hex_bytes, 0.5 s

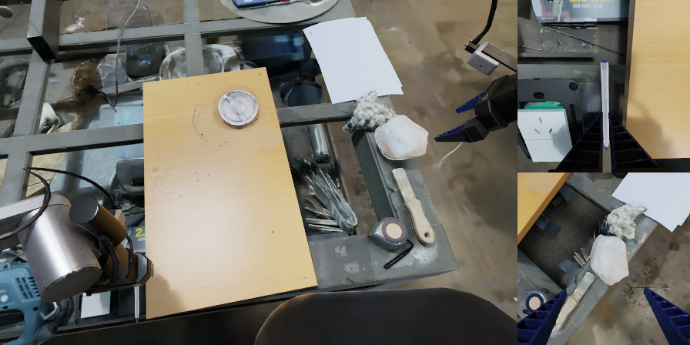R 379 523 366, -42 88 24, 67 12 74, 103. L -249 671 83, 1 100 0, 99 -1 17, 10. Camera 668, 0 90 44, 100 0 0

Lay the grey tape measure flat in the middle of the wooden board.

7426738808407926C60228038006698058107FED3A
